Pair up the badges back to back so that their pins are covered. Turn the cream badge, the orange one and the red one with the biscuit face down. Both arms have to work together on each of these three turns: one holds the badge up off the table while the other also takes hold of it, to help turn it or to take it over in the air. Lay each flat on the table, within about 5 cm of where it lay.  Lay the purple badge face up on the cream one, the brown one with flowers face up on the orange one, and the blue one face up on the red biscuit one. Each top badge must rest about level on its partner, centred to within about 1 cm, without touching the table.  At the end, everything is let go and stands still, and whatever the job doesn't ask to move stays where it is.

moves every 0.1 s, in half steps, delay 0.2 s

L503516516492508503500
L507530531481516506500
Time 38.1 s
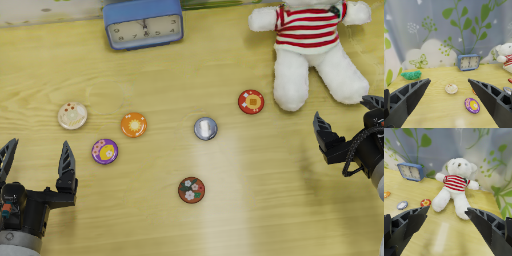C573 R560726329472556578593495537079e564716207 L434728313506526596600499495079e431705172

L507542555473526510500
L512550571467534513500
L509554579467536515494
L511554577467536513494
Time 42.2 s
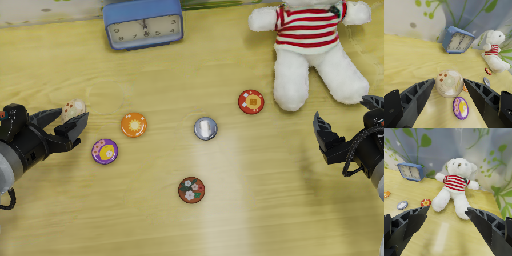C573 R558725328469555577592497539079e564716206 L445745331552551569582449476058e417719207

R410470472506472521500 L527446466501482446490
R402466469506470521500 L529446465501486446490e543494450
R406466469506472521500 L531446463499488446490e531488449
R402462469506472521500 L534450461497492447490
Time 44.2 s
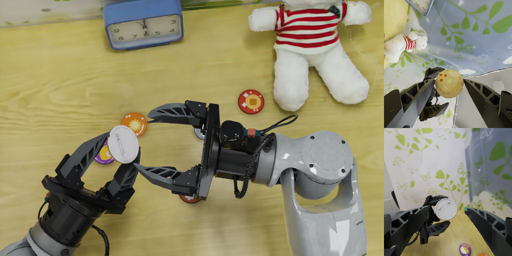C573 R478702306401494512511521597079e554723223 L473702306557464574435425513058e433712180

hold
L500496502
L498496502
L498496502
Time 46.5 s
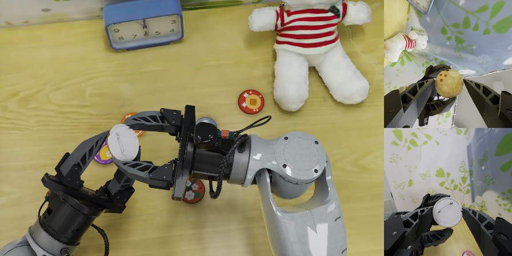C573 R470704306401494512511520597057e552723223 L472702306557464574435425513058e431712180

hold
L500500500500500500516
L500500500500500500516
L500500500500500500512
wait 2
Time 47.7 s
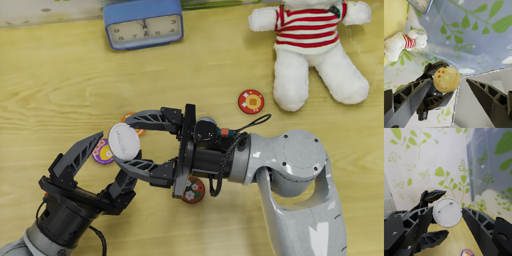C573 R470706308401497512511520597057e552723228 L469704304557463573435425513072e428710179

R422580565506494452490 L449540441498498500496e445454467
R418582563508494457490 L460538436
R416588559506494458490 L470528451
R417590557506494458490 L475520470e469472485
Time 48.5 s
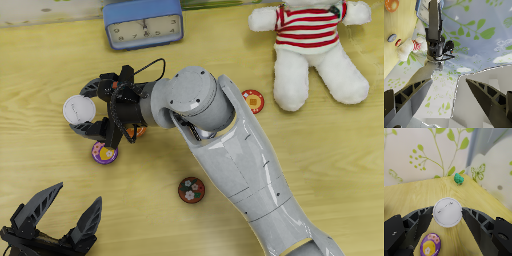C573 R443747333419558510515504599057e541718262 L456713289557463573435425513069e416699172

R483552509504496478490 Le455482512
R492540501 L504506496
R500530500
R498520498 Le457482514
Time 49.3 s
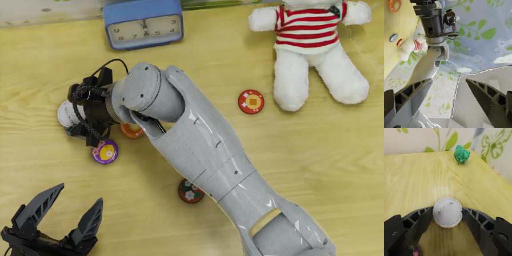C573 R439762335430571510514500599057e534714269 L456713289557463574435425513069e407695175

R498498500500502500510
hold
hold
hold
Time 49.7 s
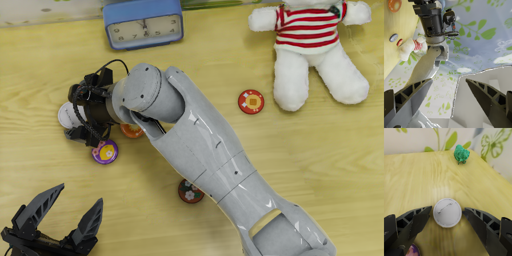C573 R439762335430571510514500599070e534714269 L456713289557463574435426513069e406695175

R500474500
R500448500
R500460504 Le475490512
R502486504 Le475490512
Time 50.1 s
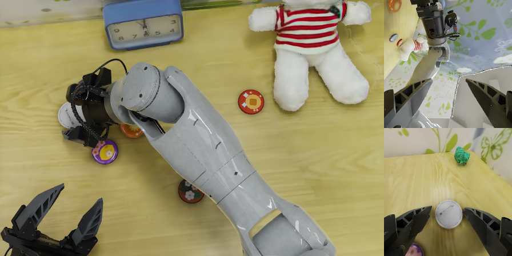C573 R439759335430571510514501599070e534714269 L456713289557463574435425513069e405695175

hold
hold
hold
hold
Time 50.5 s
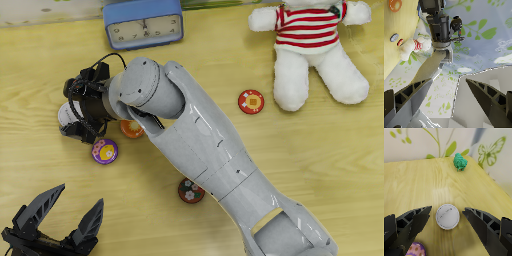C573 R438755335430571510514500599070e535713269 L456713289557463574435425513069e403694177

hold
hold
hold
hold
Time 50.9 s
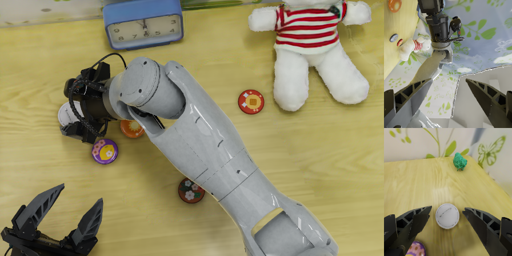C573 R439755335430571511515500599070e536714269 L456713289557463574435425513069e402694177

hold
R513486485500494500500
R527474472500490500500
R548476454500488500500
R562486435500486500500
R562506435500488500496
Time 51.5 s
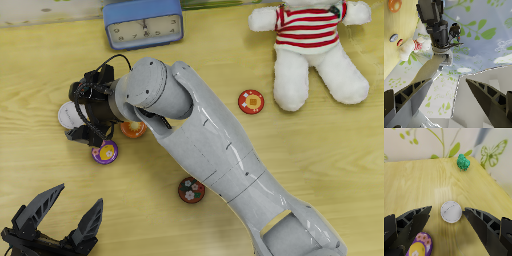C573 R444751330430571506508500600070e541715268 L456713289557463574435425513069e402694177

R553520443500490500500
R536524461500494500500
R522524478
R509512493
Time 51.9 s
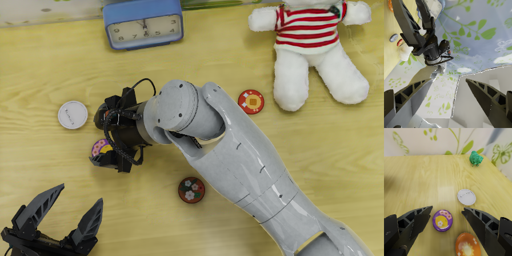C573 R454754318430571501501500600066e552717262 L456713289557463574435425513069e402694177

R504504498
hold
R500496502
hold
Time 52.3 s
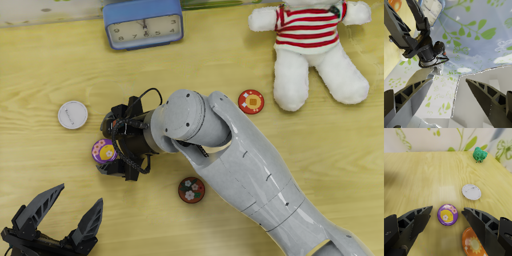C573 R455756317430571501501500600066e554718260 L456713289557463574435425513069e402694177

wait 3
R502520500
R502538500
R502540496
R498528496
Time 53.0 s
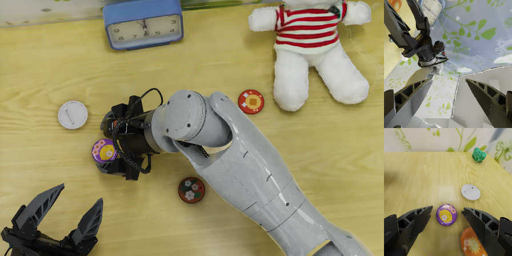C573 R456759318429571502501499600066e553718259 L456713289557463574435425513069e402694177

R498514498
R498508498
R498504498498500500475
R498502498498500500475
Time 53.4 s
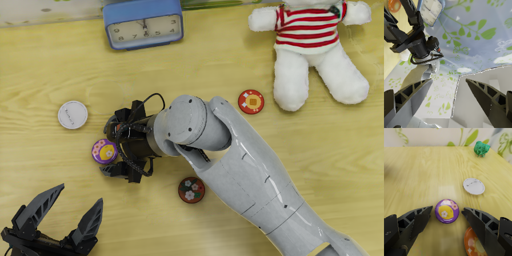C573 R456762318430571501501499600066e553719258 L456713289557463574435425513069e402694177

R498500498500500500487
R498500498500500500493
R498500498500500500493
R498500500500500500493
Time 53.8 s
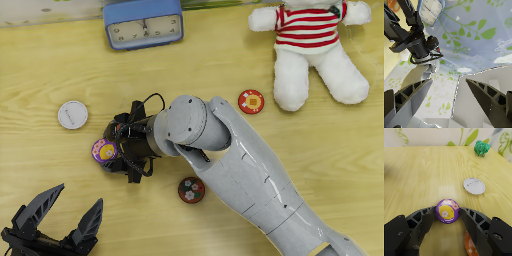C573 R456762317430571501501500600050e553719258 L456713289557463574435425513069e402694177

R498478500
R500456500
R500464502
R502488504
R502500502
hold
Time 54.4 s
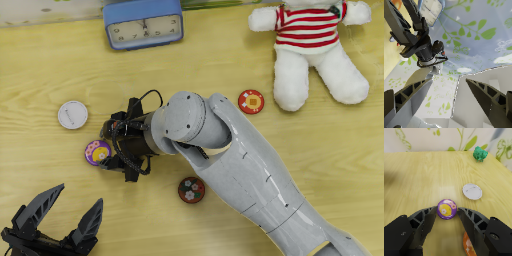C573 R455757317429571501501500600043e553718259 L456713289557463574435425513069e402694177

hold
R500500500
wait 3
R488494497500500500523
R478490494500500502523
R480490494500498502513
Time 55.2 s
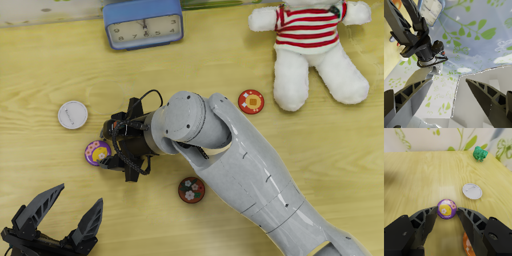C573 R455757317430571501502500600048e553718259 L456713289557463574435425513069e402694177

R490496497
hold
hold
hold
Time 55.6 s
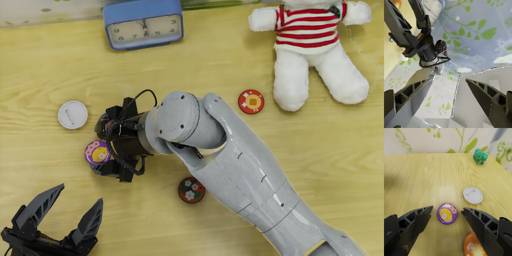C573 R453755316429571501501500600065e552718259 L456713289557463574435425513069e402694177

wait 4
R500518500
R500538502
R500538500
R500528496
R500514498
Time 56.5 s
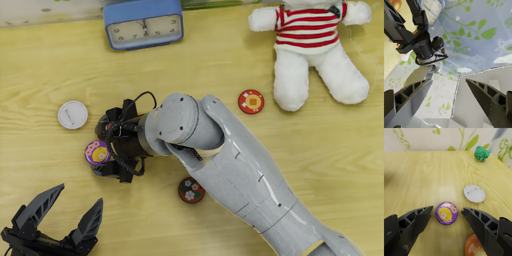C573 R453760317429571501501500600065e551719259 L456713289557463574435425513069e402694177

R500508498
R500502500500500500477
R500502500500500500477
R500502500500500500487
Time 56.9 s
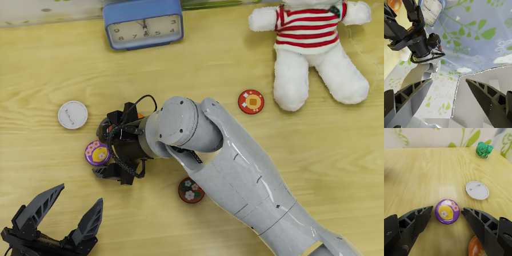C573 R453762317429571501501500600056e551719258 L456713289557463574435425513069e402694177

R500500500500500500493
R500500500500500500493
R500500500500500500493
R500478500
R500456500
R500464502
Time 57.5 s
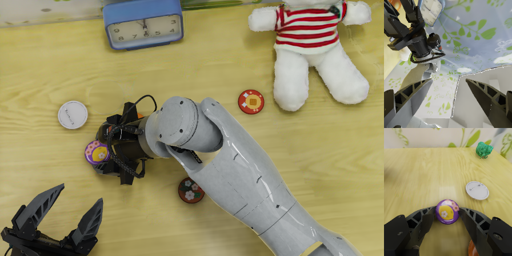C573 R453762316429571500501501600050e551719259 L456713289557463574435425513069e402694177

R500484504
R502498502
R502498502
R502498502
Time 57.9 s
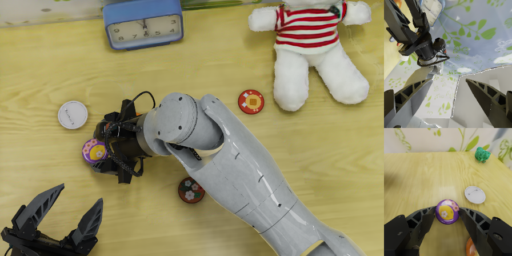C573 R452757316429571500501500600050e550718261 L456713289557463574435425513069e402694177

R502498502
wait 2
R488482521
R474466538
R449460570
R436464589
R443492577
R457520556
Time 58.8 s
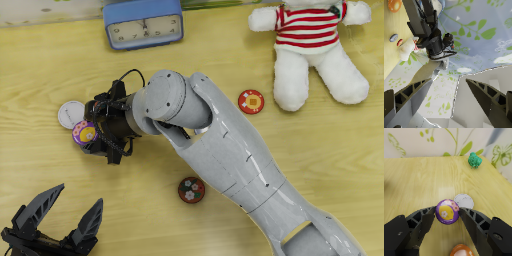C573 R445751328429571501501501600050e543714268 L456713289557463574435425513069e402694177

R480540526
R491538507
R498530500
R498522498
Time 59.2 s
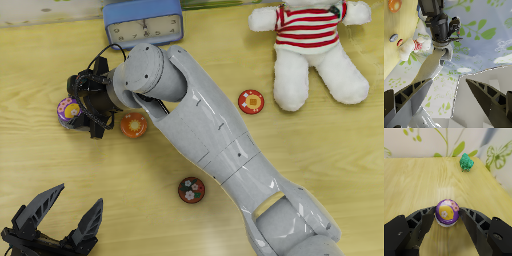C573 R439757336429571501501499600050e535710275 L456713289557463574435425513069e402694177

R496510498
R496506496
R498502498500500500514
R498502498500500500514
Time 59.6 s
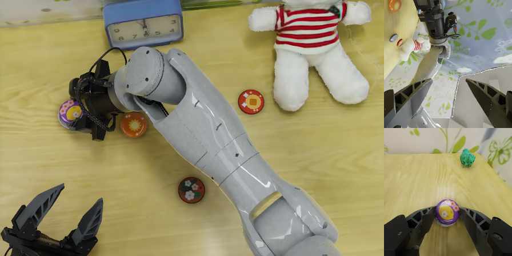C573 R439759336429571501501500600050e534710274 L456713289557463574435425513069e402694177

R498500498500500500509
hold
hold
hold
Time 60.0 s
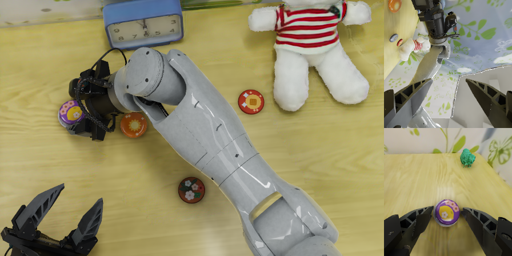C573 R439759336429571501501500600062e534710274 L456713289557463574435425513069e402694177

R498474498
R498448500
R500460504
R502486504
R504500502
hold
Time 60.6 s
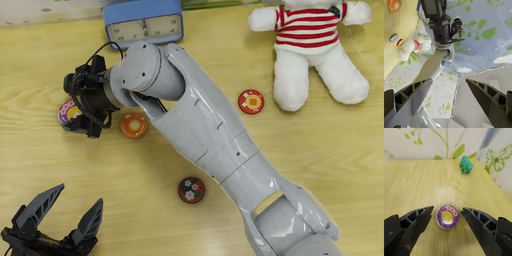C573 R439753335429571501501500600062e536710275 L456713289557463574435425513069e402694177

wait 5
R526488496
R551476493
R587482490
R612492486
R612516486
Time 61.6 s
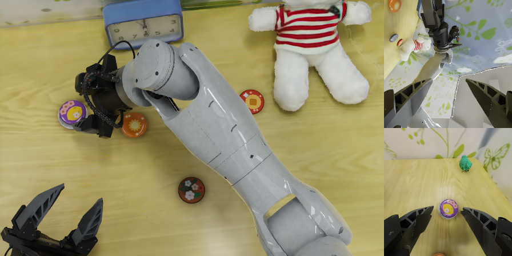C573 R446750334429571501501500600062e541711274 L456713289557463574435425513069e402694177

R593530488
R559534487
R539530493
R514516495
